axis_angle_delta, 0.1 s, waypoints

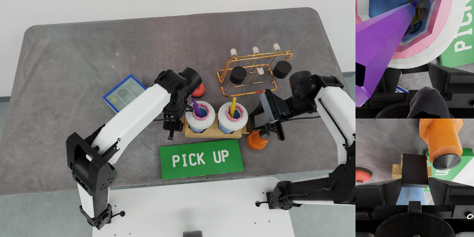R 252 -234 114, -3 63 -78, -100 -3 1, 45. L 279 25 116, -1 -2 -100, -97 23 0, 45. Camera 35 33 796, 35 -2 -94, -8 -100 -1

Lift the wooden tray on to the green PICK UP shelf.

right position: -4.4 2.5 0.2; rotation: 0.00 0.06 1.00 2.0; gripper: 2.6
left position: -6.1 2.4 0.0; rotation: -0.23 0.24 0.94 2.1; gripper: 2.6
